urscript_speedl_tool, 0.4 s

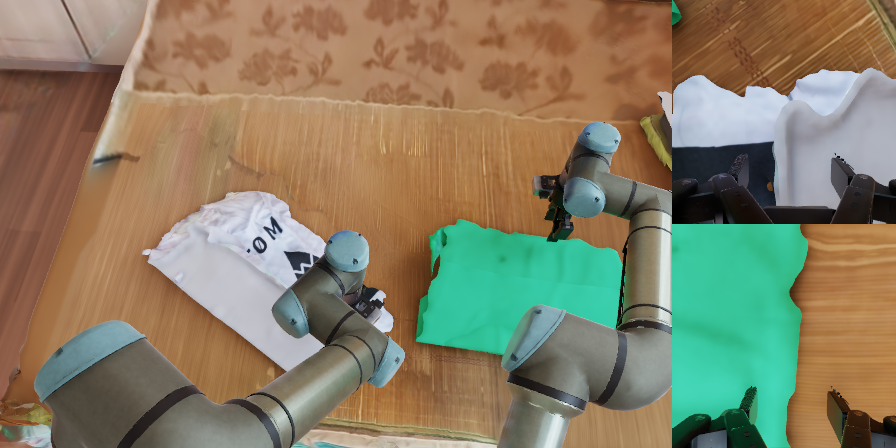R 526 1206 690, -1 100 -10, 11 10 99, 60. L 1 1165 428, -6 100 -7, -66 -9 -75, 70. Camera 1257, 0 86 50, 100 0 0

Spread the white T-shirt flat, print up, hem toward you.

speedl(in_tool([0.009, 0.000, -0.003, 0.00, 0.00, 0.00]), a=5) # right
rq_move(82) # right
speedl(in_tool([-0.002, -0.001, -0.002, -0.06, -0.01, -0.02]), a=5) # left
rq_move(53) # left
